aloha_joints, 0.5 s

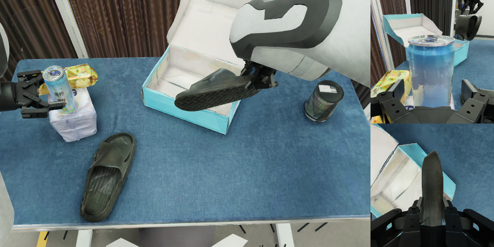R joints 16 -1 -6 -137 23 146 13, 525 -128 222, 17 25 -95, -89 -38 -26, 25. L joints 6 31 37 -125 -79 81 111, 486 370 167, 40 -88 -26, -91 -42 -2, 84. Camera 3 -7 821, 53 4 -85, 8 -100 0
[0.099, 0.541, 0.651, -2.178, -1.382, 1.415, 1.938, 0.98, 0.283, -0.022, -0.108, -2.391, 0.397, 2.547, 0.223, 0.30]

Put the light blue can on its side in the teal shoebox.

[0.102, 0.539, 0.652, -2.180, -1.388, 1.418, 1.936, 0.25, 0.309, -0.173, -0.175, -2.610, 0.792, 2.679, -0.380, 0.00]
